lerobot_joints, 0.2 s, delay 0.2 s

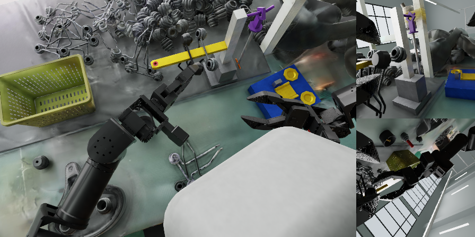R joints -49 -79 99 -93 22 -55 -42, 310 -198 242, 45 89 2, 55 -30 78, 58. L joints -20 30 -42 -103 -65 -17 -15, 472 -90 228, 50 -83 -24, 1 28 -96, 56. Camera 152 58 894, 27 -9 -96, -30 -95 0
{"right_j1.pos": -48.7, "right_j2.pos": -79.3, "right_j3.pos": 99.1, "right_j4.pos": -92.9, "right_j5.pos": 22.2, "right_j6.pos": -54.9, "right_j7.pos": -42.5, "right_grip.pos": 63, "left_j1.pos": -20.0, "left_j2.pos": 30.5, "left_j3.pos": -42.2, "left_j4.pos": -102.9, "left_j5.pos": -64.8, "left_j6.pos": -17.1, "left_j7.pos": -15.1, "left_grip.pos": 61}

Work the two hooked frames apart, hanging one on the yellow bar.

{"right_j1.pos": -52.7, "right_j2.pos": -82.2, "right_j3.pos": 98.3, "right_j4.pos": -97.8, "right_j5.pos": 18.1, "right_j6.pos": -54.3, "right_j7.pos": -26.7, "right_grip.pos": 63, "left_j1.pos": -12.8, "left_j2.pos": 37.5, "left_j3.pos": -38.0, "left_j4.pos": -114.1, "left_j5.pos": -57.2, "left_j6.pos": -14.2, "left_j7.pos": -22.5, "left_grip.pos": 63}
